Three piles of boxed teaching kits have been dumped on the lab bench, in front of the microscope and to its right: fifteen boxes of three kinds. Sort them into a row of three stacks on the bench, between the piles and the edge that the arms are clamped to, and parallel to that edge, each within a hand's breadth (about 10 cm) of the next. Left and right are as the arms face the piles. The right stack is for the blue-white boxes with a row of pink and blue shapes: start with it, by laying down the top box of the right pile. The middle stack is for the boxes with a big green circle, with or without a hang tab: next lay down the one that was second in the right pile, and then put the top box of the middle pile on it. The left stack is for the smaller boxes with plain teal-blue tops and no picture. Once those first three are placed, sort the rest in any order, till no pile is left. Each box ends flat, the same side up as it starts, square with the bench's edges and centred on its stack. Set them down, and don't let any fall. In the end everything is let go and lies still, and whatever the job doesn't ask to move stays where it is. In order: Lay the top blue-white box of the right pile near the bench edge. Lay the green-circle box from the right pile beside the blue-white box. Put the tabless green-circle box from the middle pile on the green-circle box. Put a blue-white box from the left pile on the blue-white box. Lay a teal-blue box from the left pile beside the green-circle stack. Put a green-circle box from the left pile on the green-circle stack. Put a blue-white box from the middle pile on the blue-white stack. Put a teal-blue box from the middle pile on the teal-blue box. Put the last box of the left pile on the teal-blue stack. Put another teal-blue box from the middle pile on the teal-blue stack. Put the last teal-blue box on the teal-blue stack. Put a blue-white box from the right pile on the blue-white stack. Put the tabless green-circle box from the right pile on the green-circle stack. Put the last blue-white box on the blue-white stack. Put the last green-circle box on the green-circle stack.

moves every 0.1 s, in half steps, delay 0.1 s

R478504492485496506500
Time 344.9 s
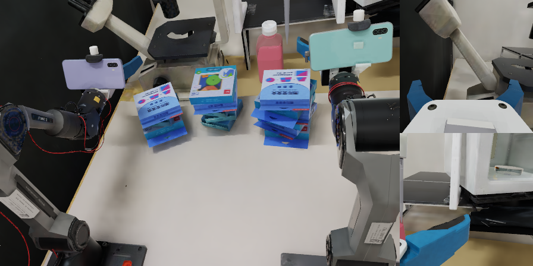C548 R552639433515504599599497485128 L411646457514506599599494486129

R455508482470490515500
R442510476455490520500
R439504477448492520500
R440506475441494519500
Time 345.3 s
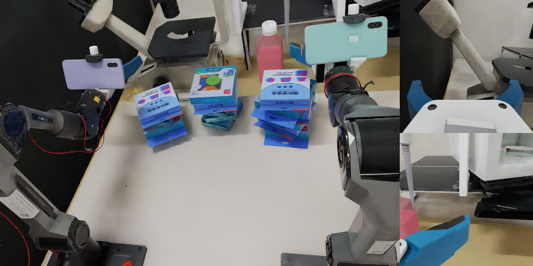C548 R546642430510522597599502489128 L411646457514506599599494486129

R443510472436496518500
R447514467432502517500
R448516466429506515500
R451526463423510507500
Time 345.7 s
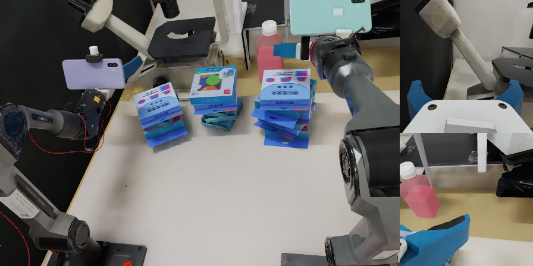C548 R536643427504555583599508489128 L411646457514506599599494486129

R450532457421512503500
R449544451427510498500
R449552451437508495500
R472538465460504496500
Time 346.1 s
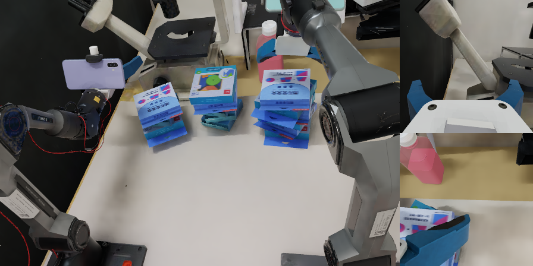C548 R524648421506586551598503482128 L411646457514506599599494486129

R492520478480504496500
R506502489494504498500
R507494498
R507494498
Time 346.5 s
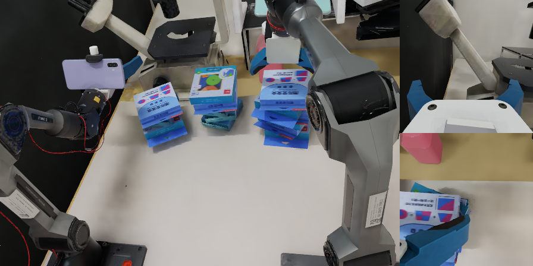C548 R522651418507590543598501481128 L411646457514506599599494486129

R507494498
R505496497
R504498498
hold
